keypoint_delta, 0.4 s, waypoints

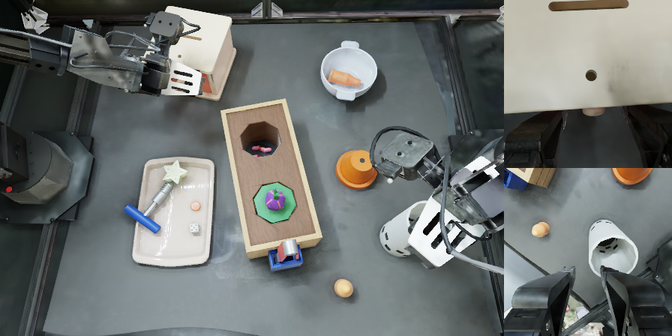R 232 512 102, -2 100 0, 72 1 69, 26. L -173 638 457, 17 82 55, 96 -1 -28, 51. Camera 696, -3 93 37, 100 4 0

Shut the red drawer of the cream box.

R502508496503500503497500497 L498496498504500499496500501
